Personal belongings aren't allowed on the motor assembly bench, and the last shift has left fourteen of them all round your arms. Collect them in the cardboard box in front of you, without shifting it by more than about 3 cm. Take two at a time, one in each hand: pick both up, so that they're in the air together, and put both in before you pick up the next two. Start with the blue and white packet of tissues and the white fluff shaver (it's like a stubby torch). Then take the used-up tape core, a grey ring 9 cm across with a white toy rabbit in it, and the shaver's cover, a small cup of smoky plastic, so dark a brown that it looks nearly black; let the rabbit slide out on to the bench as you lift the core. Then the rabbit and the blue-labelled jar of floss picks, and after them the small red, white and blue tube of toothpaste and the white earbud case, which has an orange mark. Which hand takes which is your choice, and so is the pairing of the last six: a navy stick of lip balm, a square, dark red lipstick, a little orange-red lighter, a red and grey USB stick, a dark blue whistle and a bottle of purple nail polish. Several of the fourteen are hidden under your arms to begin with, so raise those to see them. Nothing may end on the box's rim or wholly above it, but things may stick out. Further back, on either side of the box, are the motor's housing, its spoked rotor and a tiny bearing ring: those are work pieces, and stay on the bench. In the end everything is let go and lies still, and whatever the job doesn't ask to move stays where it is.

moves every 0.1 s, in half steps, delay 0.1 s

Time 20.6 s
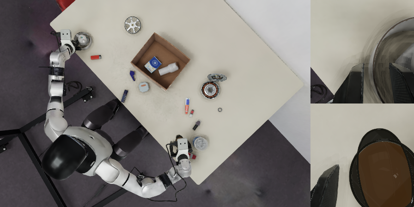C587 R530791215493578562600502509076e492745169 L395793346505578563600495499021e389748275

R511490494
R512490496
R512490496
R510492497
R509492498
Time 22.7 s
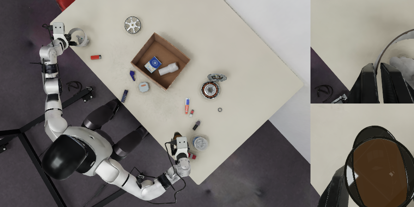C587 R527782220492574566600504508055e492742167 L397771347507577564600498492006e389739279

R497454547514508499490 L581464505508530507494
R499458543513508498490 L582476504506526505494
R501468529509506498490 L557484503504516502494
R503470530510506500490 L554486500504514502494
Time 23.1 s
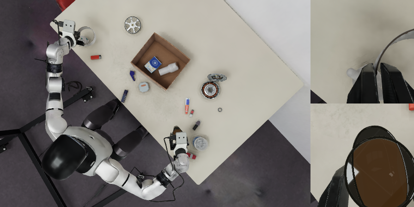C587 R526777227494571570600503505055e492742168 L410766347515575565597502475006e393737280

R503472535512508499490 L564484500507516502494
R499472543513508500490 L586478499508520501494
R499482528508506501490 L557482500507514502494
R500482530510508500490 L557480500508512501494
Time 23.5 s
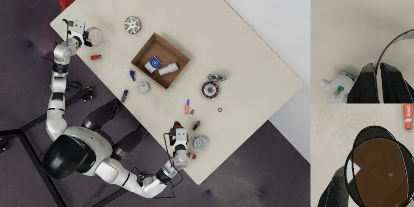C587 R526774233497567574600503502055e493743170 L421764347520573565594504466006e398736280

R502480533510508500490 L565480497508514501494
R500474544512508499490 L585474494510520500494
R503480530509506498490 L556478498507514500494
R500484530507508500490 L556482496506514501494
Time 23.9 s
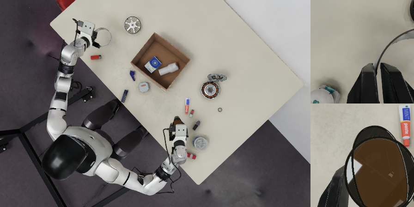C587 R526772239500564577600502499055e494744173 L432761346526571566590507458006e403735280

R501480534510508500490 L566482491507514502494
R499474543512508499490 L585478487510518500494
R500482527507506500490 L556484491507512500495
R500482530507508500490 L554482490508512501495
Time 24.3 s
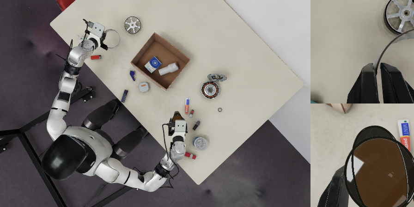C587 R526770245503561579600501495055e495746176 L443760344530569566586509450006e408734280

R501480534509508498490 L565478487510514500495
R498476544512508499490 L586474481511520502495
R500482527507506500490 L556480488508512501495
R499482528507508500490 L555484487508512501495
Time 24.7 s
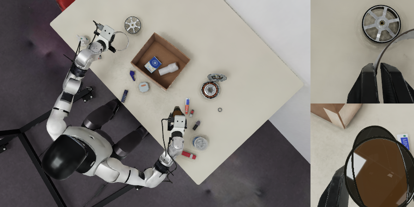C587 R526768251507558581600501491055e496747180 L454757341536566566581513443006e413733279

R499478533507508500490 L563482481510516500495
R498474544510508500490 L583478474513520500495
R499480528507506500490 L557480483510514500495
R499482528507508500490 L557484480510514500495
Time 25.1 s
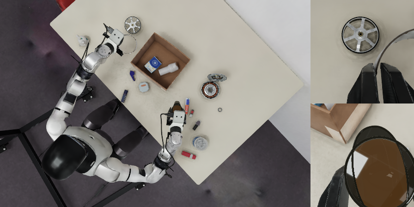C587 R525766257511555583599500487055e496749184 L464756337541564565575517436006e418732277

R499478533507508500490 L564484475513516500495
R495472544510508500490 L582482467516522501495
R497482527507506500490 L556482478513514500495
R497484527507508500490 L553490478512516503495
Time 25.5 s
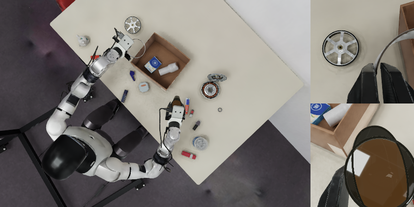C587 R525763263515552584598500483055e496750189 L475755333547561565568522430006e423732275

R498476534509508498490 L561496472515518504495
R492470543509508498490 L577498463517524503495
R493468545509510498490 L574508463519526506495
R493470548509512498490 L570518463522528509495
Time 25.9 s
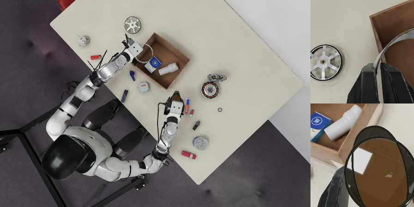C587 R524760269520548585597500478055e496751195 L485757327553558563559529424006e427732272

R494474539507510500490 L553518471519524509495
R493474535507510500490 L536528478517524510495
R495476531504510499490 L524536485516522511495
R494474532506508498490 L523540483514522512494
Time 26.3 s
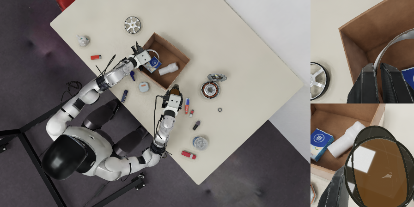C587 R522757276525546586596500472055e495752201 L492764323557556560545539420006e430734269

R500478520504506499490 L519520489512516509495
R499482516504506499490 L510518493510512507495
R500484513504504499490 L504518495508510507495
R498482514504504499490 L505516494508512507495
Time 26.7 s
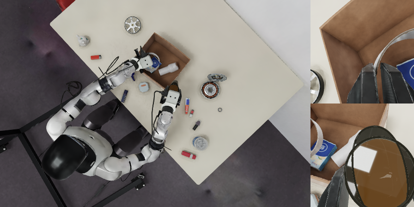C587 R521756280527545585595501470055e494752205 L493770321559557558537545418006e430737268

R501480512503504498490 L506508495506510505495
R500482510 L505508496506508505495
R502484509503504498490 L501516494505506506495
R500484510 L496522495504506509495
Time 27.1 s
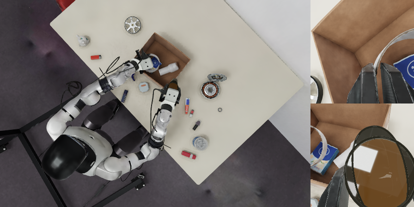C587 R521755281529544585595500468055e494751207 L494770321561555556532548418006e430738268

R500482510 L496528495503506510495
R502482506 L496522498500504507495
R501486504 L499512498
R500488503 L499504498
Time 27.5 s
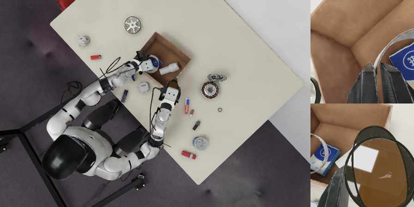C587 R520754282529544585595500467055e493751208 L494773320561557555528550418006e430739268

R501488504 L499504498
R501486504 L497506500
R501486504 L497506500
R500486503 L499506498
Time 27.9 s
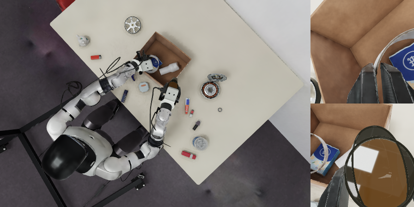C587 R521754282529544585594500467055e493751208 L494773320561557555527550418006e430739268

R500488503 L499506498
R500488503 L497506500
R500488503 L497506500
R500488503 L497506500
R500488503 L497506500
R500488503 L497506500
R501490502 L497506500
R501492502 L497506500
L499506498
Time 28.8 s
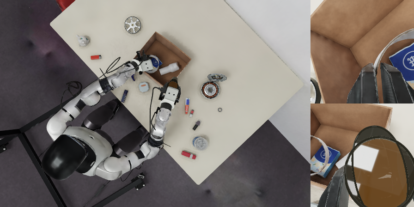C587 R521753282530543585594500467055e493751208 L494773320561557555527550418006e430739268

L497506500
L497506500
L497506500
L497506500500498503530
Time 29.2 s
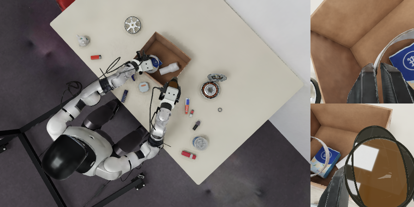C587 R521752282530543586595500467055e493751208 L494773320561557555527550418006e430739268

L497504500500498503530
L497506500500498503523
L499504498500500503505
hold
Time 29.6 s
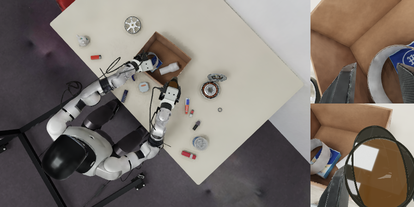C587 R521752282530543585595500467055e493751209 L494773320560557555527550418035e430739268

hold
R498500511500502503490 L495474506495492496500
R495502524499502506490 L491446514490484490500
R493504530499502506490 L473432527487478485500
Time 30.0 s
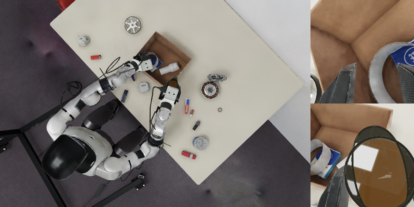C587 R520752284529543586594502467055e493750210 L491771322557559557531549418035e429738269

R491508529496500505490 L462434533487478482500
R490508530498500504490 L451444538487480485500
R488510531498500504490 L447458536486482488507
R487512532496500505490 L442470536486482491507
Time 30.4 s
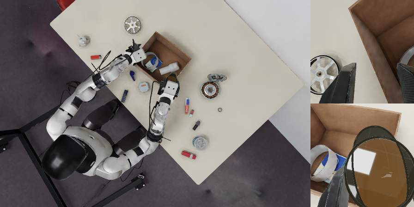C587 R519753289528545585594505466055e492748215 L482763329553560560545540420038e424736273

R485512533496500505490 L440472537487482490500
R489510523 L463480520491490492500
R489516523497500502490 L460486520491490492514
R486516525497500502490 L452488523491488492514
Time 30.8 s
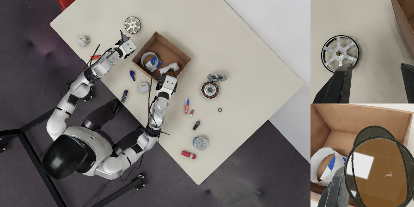C587 R517754294527547584594507466055e490747219 L472761334549562561554534423047e418735277

R481518534495500504490 L434486531490484490508
R487512522 L460486520494490492500
R488514521497500502490 L459486515494490492514
R485518523 L451490518492488493514
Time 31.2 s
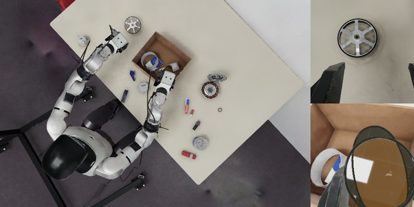C587 R515757298526550583593509465055e488746222 L462761339545564562561529426061e413735279

R478520531497500502490 L430490527491484492508
R485514521 L457490516494490492500
R487514520498502501490 L455490513494490492514
R483516520497500502490 L448492514493488490514
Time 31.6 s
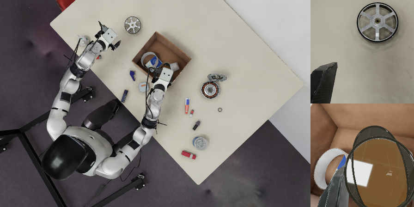C587 R512760301526551582593511464055e485745225 L451761343541566563567525430074e407735280

R476520528 L427494519493482490508
R484512519497500500490 L457492512496488491500
R483514517497500500490 L457492509496490491500
R480516520496500501490 L444494512494488492500
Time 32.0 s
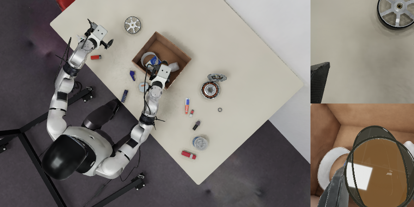C587 R509764305525554580592512463055e483744227 L440762345537568564574521436082e402736280

R473520525497500502490 L423496514491482492500
R483514517 L453492507494488492500
R483514515498502501490 L454498504494488492500
R480514517498500501490 L442506503494486492500
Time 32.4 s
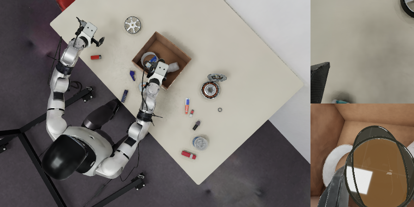C587 R506767307524556579591514462055e480743230 L429763347532570564580517442082e396736280

R471518521497500502490 L425506503493482490500
R483512515 L454498502496488491500
R482512513 L458504496493488490500
R484510512500500500490 L454516492490486490500
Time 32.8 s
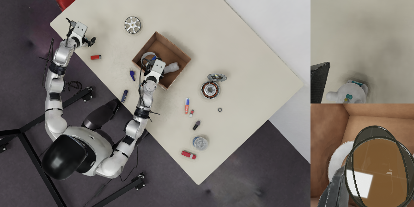C587 R503771310524559578591515461055e478742232 L418766347527573563585513449082e391737279

R476510515498500501490 L444522492488482491500
R483508510 L458514494493486490500
R486508508 L470512493493488490500
R488504507 L477512492494490492500
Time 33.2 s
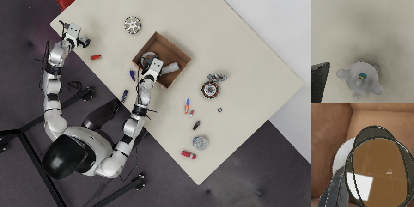C587 R499773311523560577590516460055e476741234 L409772344523577560590507456082e388739278

R488506507499500498490 L485508493494492492500
R489506506 L486506495495494494500
R494504505 L488506497498494494500
R494498505 L488506497496494495500
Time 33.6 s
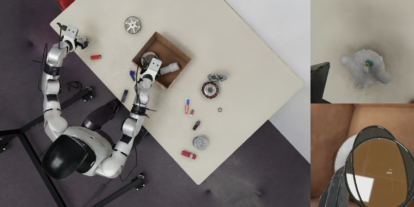C587 R498775311523561576590517459055e475741234 L406775343523579557591503459082e386740277

R492498506 L490504497498496494500
R490496507502498499490 L493504498498496494500
R492498506 L492502499498496494500
R495498504 L496496501501496494500
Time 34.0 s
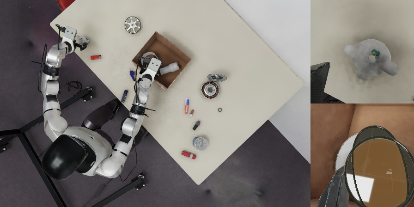C587 R497775312523561575590517459055e475741234 L405777342522580556592502461082e385741277

R494494505 L498494501
R495494506 L500492503
R495494506 L502492503
R495496504 L502492503
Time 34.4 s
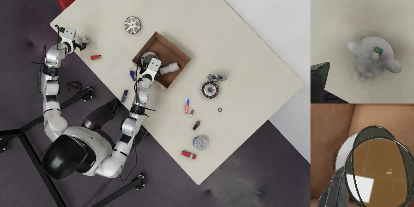C587 R497775312523561576590517459055e474740234 L404777341522580556592501462082e385742277

R495494504 L502492503
R496492505 L502492503
R496494505 L502492503
R497496502 L502492503
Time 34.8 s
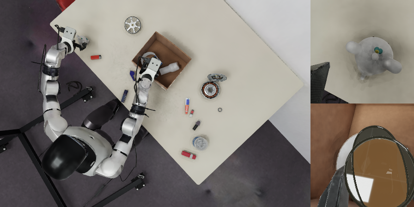C587 R497775312523561576590517459055e474740234 L404777341522580556592501462082e385742277

R496494505 L502494503
R496492505 L502494503
R497496502 L501494502
R495494504 L501494502
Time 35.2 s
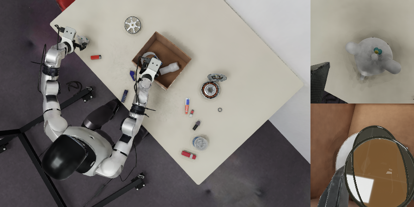C587 R497775312523561576590517459055e474740235 L404777341522580556593501462082e385742277

R496494505 L502494503
R496494505 L501494502
R497496502 L500496503
R495494504 L500494503
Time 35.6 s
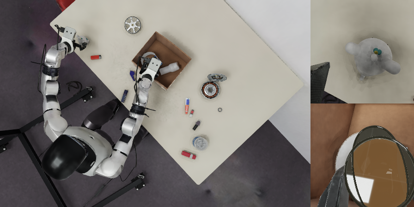C587 R497775312523561576590517459055e474740235 L404777341522580556592501462082e385742277

R496492505 L501494502
R498494504 L500494503
R497496502 L500496503
R496494505 L500494503
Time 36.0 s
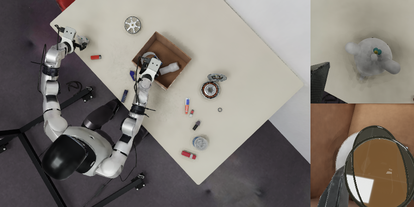C587 R497775312523561576590517459055e474740234 L404777341523580556592501462082e385742277

R496492505 L500494503
R498494504 L500494503
R496494505 L500494503
R496494505 L500494503
